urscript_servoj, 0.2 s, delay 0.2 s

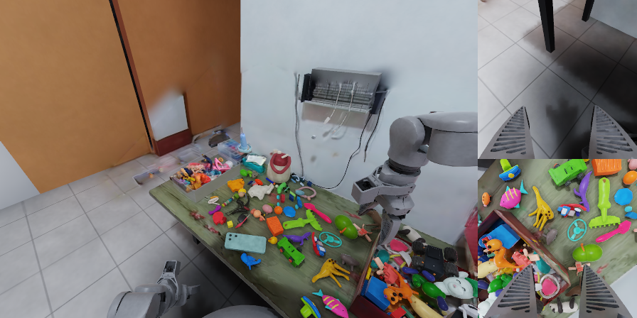R joints 72 -82 -136 -126 -4 -38 74, 428 -385 173, 7 -13 -99, 99 11 6, 91. L joints 71 2 -2 -107 -1 57 -2, 403 249 -169, 48 0 -88, 0 -100 0, 119. Base. Camera 40 24 670, 84 0 -54, 0 -100 0
servoj([1.2603, -1.4240, -2.3797, -2.2004, -0.0647, -0.6635, 1.2983]) # right
rq_move(61) # right
servoj([1.2353, 0.0391, -0.0294, -1.8607, -0.0243, 0.9941, -0.0289]) # left
rq_move(3) # left
set_base([0.000, 0.000, 0.0000])

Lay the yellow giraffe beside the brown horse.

servoj([1.2646, -1.2332, -2.5871, -2.4939, -0.2340, -0.7550, 1.1740]) # right
rq_move(58) # right
set_base([0.000, 0.000, -0.0001])
